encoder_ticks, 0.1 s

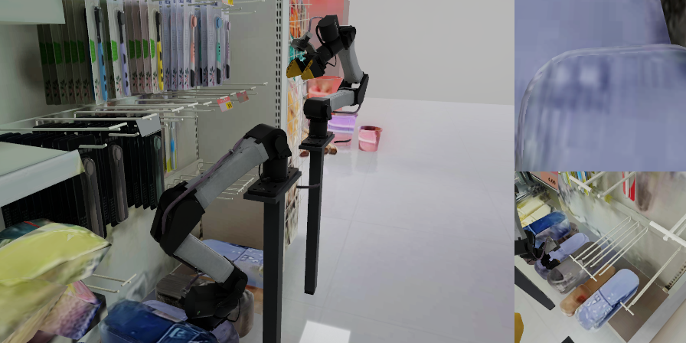R joints 74 3 53 -85 22 18, 75 -194 730, 57 63 -53, 72 -69 -5, 94. L joints 55 207 74 60 35 60, 188 338 78, 61 -12 -78, -19 -98 1, 93. Camera -298 1091 848, 35 -88 -33, -93 -37 0
2894,2080,2652,1079,2300,2250,94,2677,4407,2896,2732,2445,2728,93

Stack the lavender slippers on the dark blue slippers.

2894,2080,2652,1079,2300,2250,94,2678,4428,2918,2740,2443,2699,53
